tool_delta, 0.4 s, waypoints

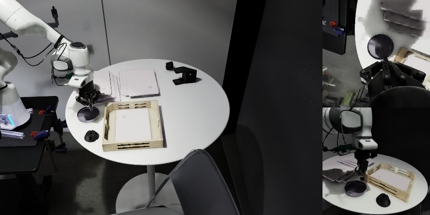R -361 935 1098, 3 100 -7, 91 1 42, 2. Camera 1006, 0 65 76, 100 0 0

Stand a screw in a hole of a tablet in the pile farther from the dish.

R583630485502440506499
